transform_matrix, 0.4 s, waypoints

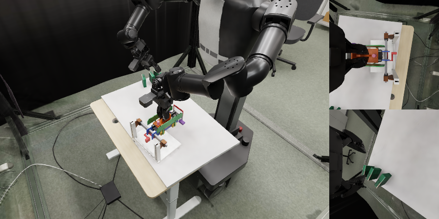R 155 -422 116, -43 -5 -90, 31 -94 -10, 84. L 373 11 152, 3 0 -100, 16 -99 0, 8. Camera 788 645 964, -40 -59 -70, -83 56 0
right matrix: 0.846 0.313 -0.432 0.155 0.326 -0.944 -0.047 -0.422 -0.423 -0.101 -0.901 0.116; gripper: 0.084
left matrix: 0.987 0.157 0.032 0.373 0.157 -0.988 0.000 0.011 0.032 0.005 -0.999 0.152; gripper: 0.008

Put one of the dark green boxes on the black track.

right matrix: 0.845 0.179 -0.504 0.115 0.152 -0.984 -0.093 -0.473 -0.512 0.002 -0.859 0.089
left matrix: 0.987 0.157 0.032 0.373 0.157 -0.988 0.000 0.011 0.031 0.005 -0.999 0.152; gripper: 0.000
